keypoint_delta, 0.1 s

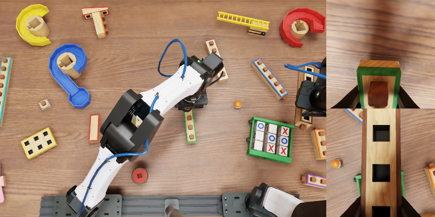R 394 690 249, 9 96 28, 95 0 -31, 31. L 96 875 293, 0 100 -3, 99 0 11, 31. Camera 910, 2 95 31, 100 -2 0

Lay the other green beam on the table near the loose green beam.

R500500500530500491470500510 L498499504471500501533501511
